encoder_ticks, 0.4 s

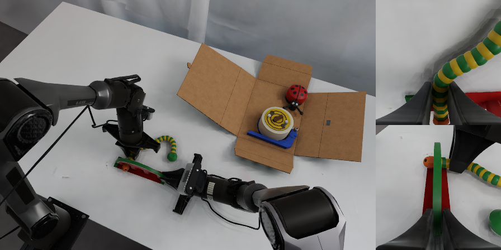R joints 23 130 -51 -60 -61 14, 220 103 21, -6 93 -35, 100 7 1, 8. L joints -7 108 -56 -5 58 -12, 246 220 22, -25 -1 -97, 2 -100 1, 15. Camera 26 -50 732, 45 20 -87, 41 -91 0
2310,3532,1463,1367,1350,2204,8,1973,3271,1409,1988,2713,1917,15

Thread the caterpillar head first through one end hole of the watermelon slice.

2312,3534,1461,1362,1351,2204,0,1966,3255,1449,1981,2686,1907,0
